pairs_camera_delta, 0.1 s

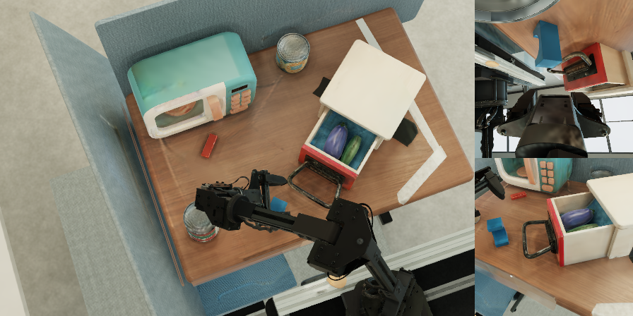R 76 72 1187, 82 5 57, -8 -98 19, 48. Camera 1266, 0 -29 -96

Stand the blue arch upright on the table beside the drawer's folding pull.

position x=-3 y=+1 z=+7 rotation rx=-2.1 ry=+2.9 rz=+9.6 grip=+1
